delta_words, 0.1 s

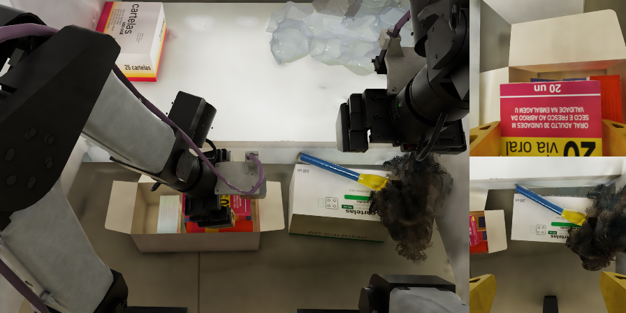R 190 396 299, 0 94 34, 100 1 -1, 78. L -15 594 329, 46 87 20, 1 22 -98, 68. Camera 711, -1 82 57, 100 1 0

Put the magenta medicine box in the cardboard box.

R right 0 tipaway 0 close 1 L left 4 down 13 away 3 tipleft 1 close 2
